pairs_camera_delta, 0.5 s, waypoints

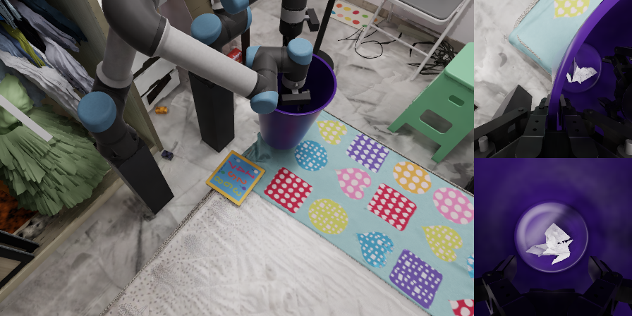R 185 -180 1133, 1 46 89, -100 6 -2, 85. L 177 -353 1083, 2 58 81, 7 81 -58, 8. Camera 1578, -1 -46 -89

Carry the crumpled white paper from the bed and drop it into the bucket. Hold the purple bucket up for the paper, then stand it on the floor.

R: position x=-2 y=-87 z=-168 grip=+1 | L: position x=+0 y=+0 z=+0 grip=-8
